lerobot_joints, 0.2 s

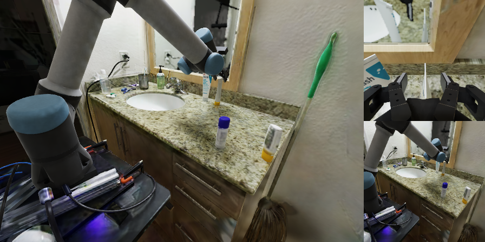R joints -199 -60 96 -169 -77 -13, 784 -66 157, 70 0 -71, 0 -100 0, 55. Camera -20 -508 328, 66 60 -45, 68 -73 2
{"j1.pos": -198.7, "j2.pos": -60.5, "j3.pos": 96.4, "j4.pos": -168.7, "j5.pos": -77.1, "j6.pos": -13.4, "grip.pos": 65}

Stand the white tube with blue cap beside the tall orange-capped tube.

{"j1.pos": -199.9, "j2.pos": -67.3, "j3.pos": 100.5, "j4.pos": -166.4, "j5.pos": -76.1, "j6.pos": -14.4, "grip.pos": 80}
